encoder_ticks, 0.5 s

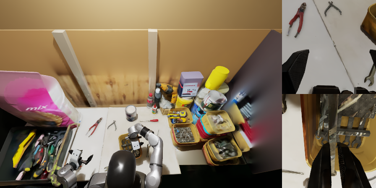R joints -108 -28 98 29 -2 -57 62, 271 -16 128, -2 0 -100, -34 94 0, 8. L joints 23 39 73 -46 -19 72 -79, 160 291 187, 76 -27 -59, -31 -95 4, 82. Camera -50 -61 1051, 66 0 -75, 3 -100 2
817,1727,3168,2375,2023,1400,2751,8,2306,2489,2882,1525,1836,2862,1146,82

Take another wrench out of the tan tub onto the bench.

832,1590,3169,2258,1979,1451,2732,0,2306,2489,2882,1525,1836,2862,1146,82
